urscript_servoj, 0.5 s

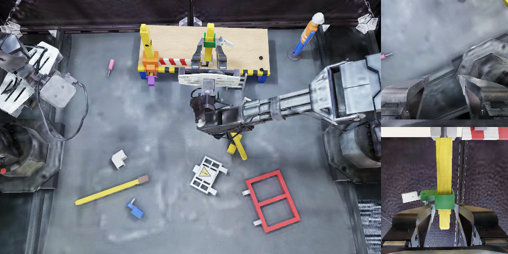R joints -4 33 7 -91 90 -49, 246 -42 182, 100 -6 1, 6 100 0, 28. L joints 31 -36 37 0 89 59, 90 330 212, 0 0 -100, -88 48 0, 41. Camera -177 20 787, 31 -1 -95, -3 -100 0
servoj([-0.0768, 0.5733, 0.1288, -1.5805, 1.5698, -0.8544]) # right
rq_move(141) # right
servoj([0.5398, -0.6303, 0.6460, -0.0039, 1.5449, 1.0324]) # left
rq_move(86) # left

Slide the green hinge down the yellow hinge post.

servoj([-0.0761, 0.6050, 0.1378, -1.5780, 1.5662, -0.8198]) # right
rq_move(255) # right
rq_move(81) # left
